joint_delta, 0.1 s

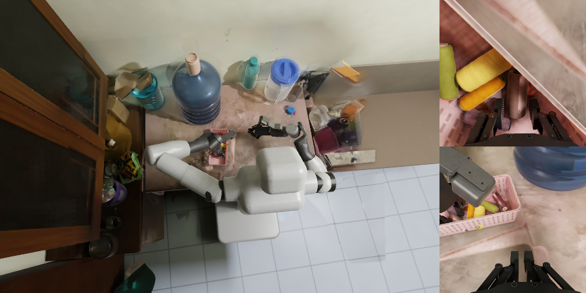R joints 6 28 -20 -118 1 43 55, 363 -1 148, 28 80 -53, 94 -33 0, 7. L joints -96 56 129 -123 -100 48 20, 271 176 28, 3 -13 -99, -79 -61 6, 30. Camera -104 215 1419, 29 -3 -96, -8 -100 0

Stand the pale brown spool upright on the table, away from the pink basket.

R500500500500500500500499 L507496502505504495499501
